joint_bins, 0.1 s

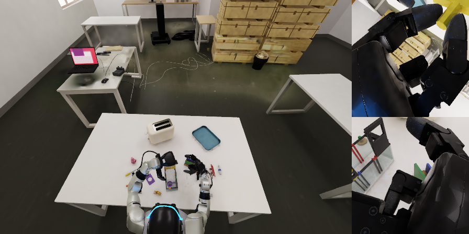R joints -15 -21 -9 -5 24 45 20, 348 -101 166, 9 99 10, 99 -8 -9, 94, tips -3 28 131, -5 138 127, -40 44 61. L joints -54 27 -24 4 34 -32 -48, 323 2 194, 25 2 -97, -18 98 -2, 12, tips -1 -78 128, -1 -95 131, -41 -42 56. Camera -64 -54 1088, 67 3 -74, 4 -100 0

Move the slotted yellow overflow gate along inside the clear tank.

127 131 130 131 127 129 126 255 128 128 128 128 128 128 128 128 128 128 127 126 140 136 120 140 0 128 128 128 128 128 128 128 128 128
